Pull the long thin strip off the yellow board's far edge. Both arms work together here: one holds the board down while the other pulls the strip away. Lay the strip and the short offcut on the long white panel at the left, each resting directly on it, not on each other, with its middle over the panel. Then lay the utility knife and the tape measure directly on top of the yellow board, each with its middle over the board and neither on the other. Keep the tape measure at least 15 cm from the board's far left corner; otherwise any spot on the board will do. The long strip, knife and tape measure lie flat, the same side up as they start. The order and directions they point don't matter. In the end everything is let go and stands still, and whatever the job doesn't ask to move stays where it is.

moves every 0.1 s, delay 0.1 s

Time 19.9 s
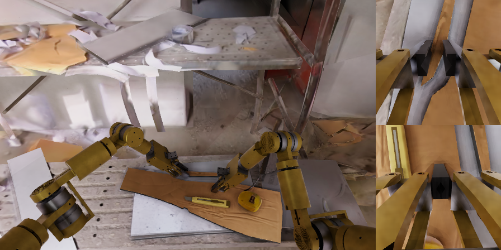C544 R520729391464592517523491597000e576674320 L493727411555582516519506402016e405648339

L500479501
L500485502
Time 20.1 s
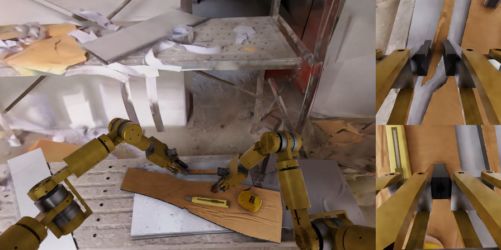C544 R520729391464592517523491597000e576674320 L493722411555582516519506402016e404646339

L500492501
L500497501
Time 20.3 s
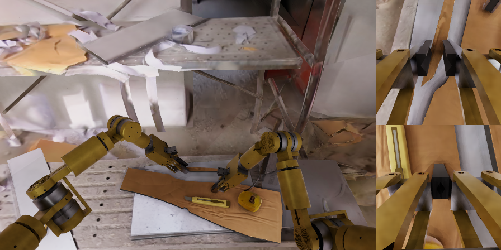C544 R520729391464592517523491597000e576674320 L493720411554582516519507402016e403645340

hold
hold
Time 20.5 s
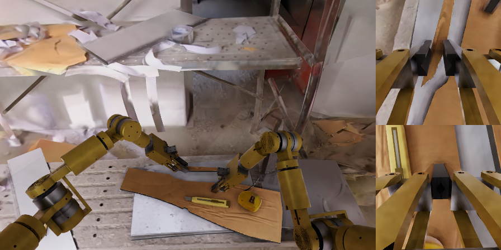C544 R520729391464592517523491597000e576674320 L493719411555582516519507402016e403645340

hold
L491500499500497500500
L481500498500494500500
L458502496500489500500
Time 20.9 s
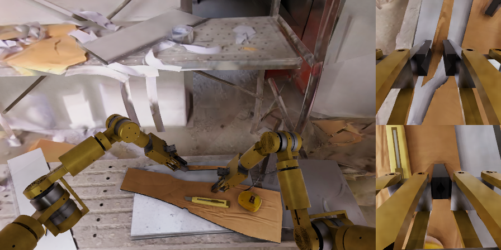C544 R520729391464592517523491597000e576674320 L491718411554582518523507403016e399647340

L443502495500485499500
L431504494501482500500
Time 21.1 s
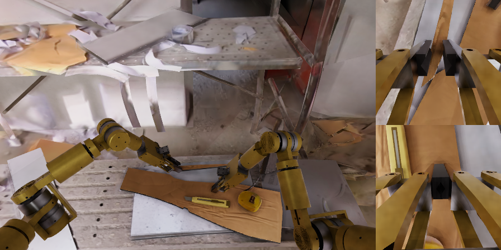C544 R520729391464592517523491597000e576674320 L482718410553582523532506405016e388652338

L428503493500480500500
R500492500 L428503492500481500500
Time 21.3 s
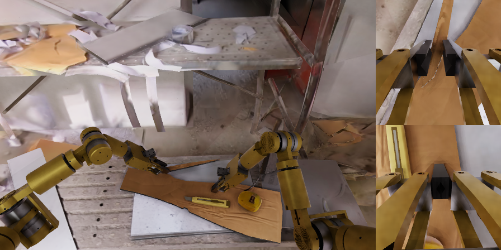C544 R520729391464592517523491597000e576674320 L469718409549581531546506411016e375658334

R500484500e503494508 L428503493501480500500
R505469501500500500514e504488513 L428503492501480500500
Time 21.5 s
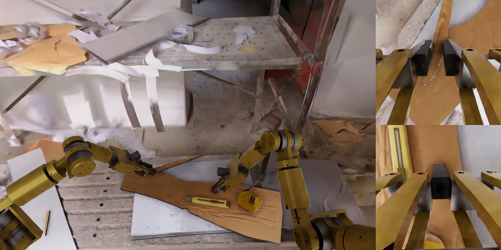C544 R520727390464592516522492597000e576673321 L454717408544581538558506419016e363662329

R512457502501500499513 L428503491500480500500
R518453503501500500538 L428503492500478500500
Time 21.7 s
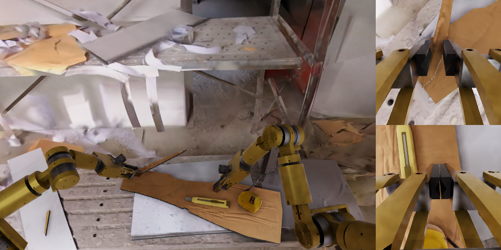C544 R522721389465592515522493597006e577671324 L440717406538581545570506429016e354665323

R522454503501500501528 L429503492500478500500
R519466505501500500528 L430503491500477499500
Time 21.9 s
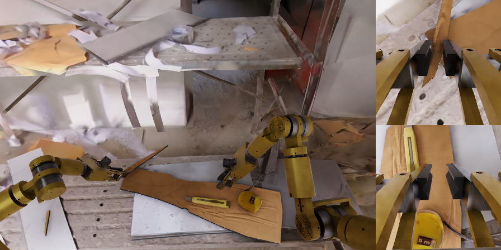C544 R526712389465592515522493597028e577667327 L425717405531580551581506442016e347667317

R513478504501500500514 L430503491500475499500
R507489502500500500508 L431504490499474500500
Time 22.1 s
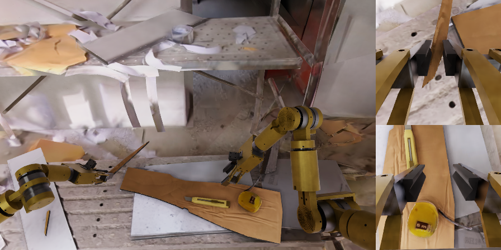C544 R529705390465592515522492597044e579665330 L410717403522580556591505458016e341668311

R502496502 L432503490499473500500
L435502491500472500500
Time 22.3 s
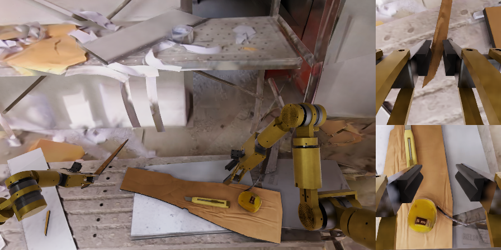C544 R530704390465592516522492597048e579664331 L396717401510580559597504478016e337668306

L437503491500472500500
L439503492500472499500e502510490
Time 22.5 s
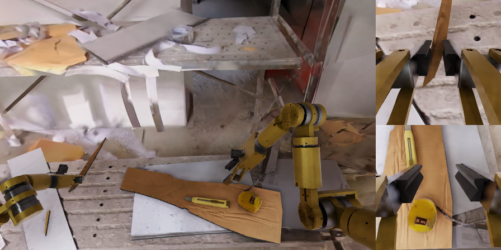C544 R530703390465592516522492597048e579663331 L381718399497580560600504499016e336670303

L439502492500472499500e504510493
L440503491500472499500
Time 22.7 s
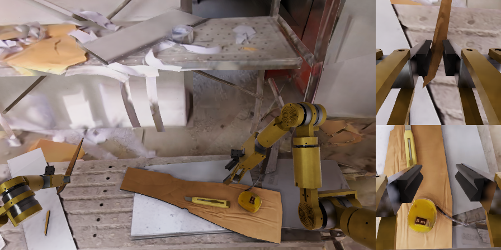C544 R530703390465592516522492597048e579663331 L368718398485579559598504521016e336671302

L439501492500472499500
L443507493500475499500
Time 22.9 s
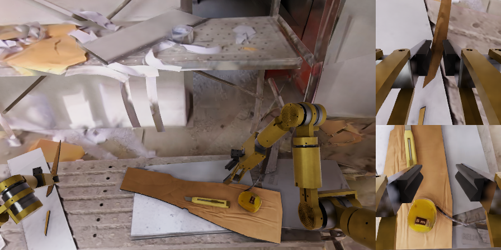C544 R530703390465592516522492597048e579663331 L354718395473580554591503541016e337672301

L448514495501477499500
L469520496500487500500
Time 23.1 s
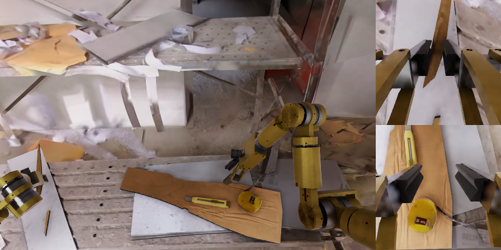C544 R530703390465592516522492597048e579663331 L342720394464579549582502557016e337672301

L491523497499497500500
L499517498
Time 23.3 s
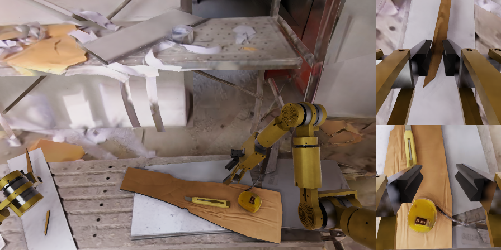C544 R530703390465592515522492597048e579663331 L337724394461579547577501563016e337673299

L499509498
L500503499500500500523
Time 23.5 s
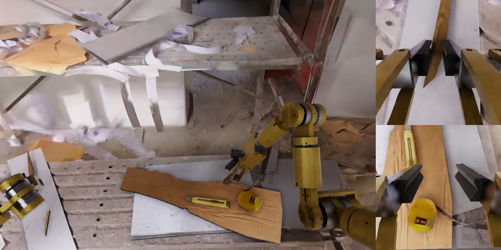C544 R530703390465592515522492597048e579663331 L337726393461580546577501563016e337674298

L500501500500500500523
L500501500500500500516
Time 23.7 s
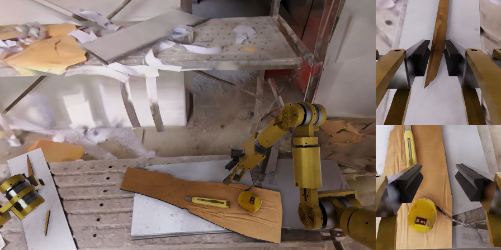C544 R530703390465592515522492597048e579663331 L337727393461580546577501563028e337674298

hold
hold
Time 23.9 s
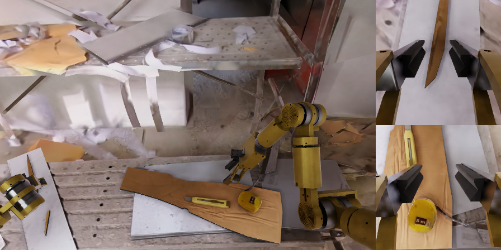C544 R530703390465592515522492597048e579663331 L337727393461580546577501563037e337674298

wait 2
L500490500
L500479500
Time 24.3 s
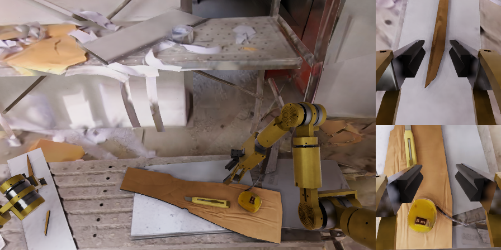C544 R530703390465592515522492597048e579663331 L337727393461580546577502563037e337674298

L501462502501500500509
L500450502501500500509
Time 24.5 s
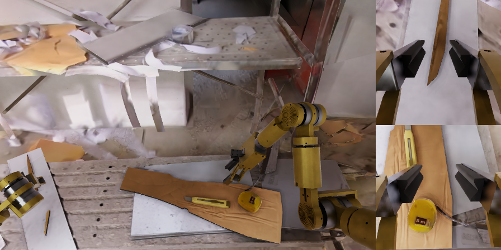C544 R530703390465592515522492597048e579663331 L337722392461580545577502563038e337673300

L501456504501500500511
L501467505501500499507
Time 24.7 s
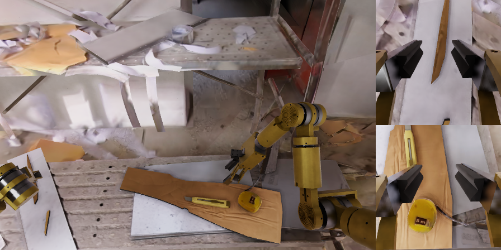C544 R530703390465592515522492597048e579663331 L337712392460580545577502563044e337670304

L501483503
L500494502
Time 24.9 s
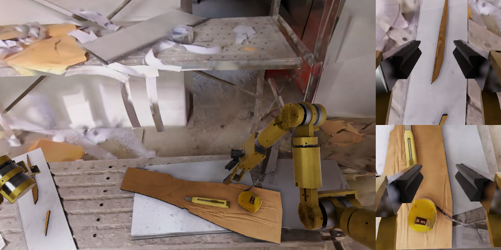C544 R530703390465592515522492597048e579663331 L337707393461580545577502563048e338668307

hold
hold
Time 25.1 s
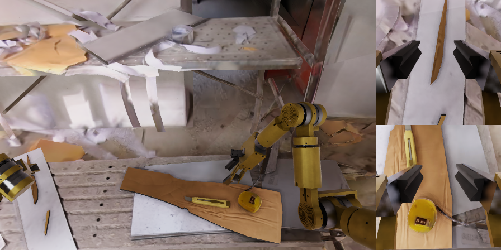C544 R530703390465592515522492597048e579663331 L337706393461580546577501563049e338668308

hold
hold
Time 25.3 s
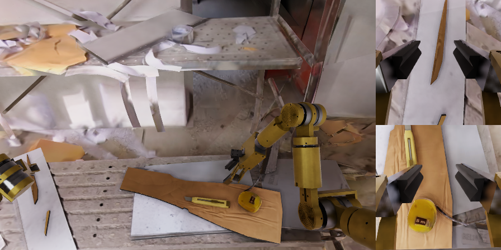C544 R530703390465592515522492597048e579663331 L337706393461580546577501563049e338668308

hold
hold
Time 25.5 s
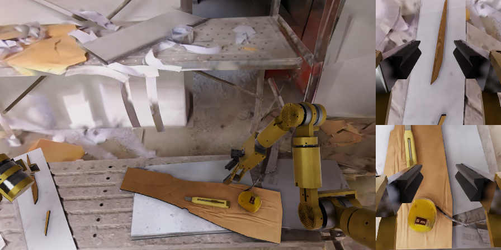C544 R530703390465592515522492597048e579663331 L337706393461580546577501563049e338668308

hold
hold
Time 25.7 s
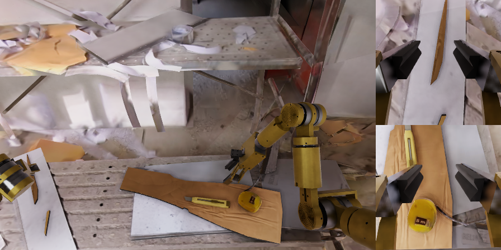C544 R530703390465592515522492597048e579663331 L337706393461580546577501563049e338668308

hold
hold
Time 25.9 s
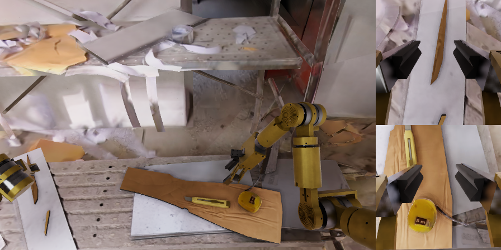C544 R530703390465592515522492597048e579663331 L337706393461580546577501563049e338668308

hold
hold
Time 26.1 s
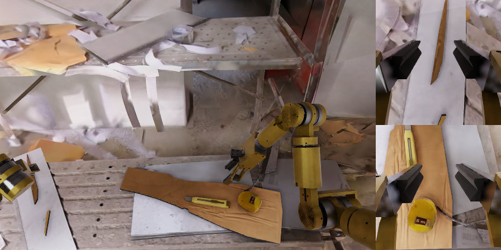C544 R530703390465592515522492597048e579663331 L337706393461580546577501563049e338668308

done
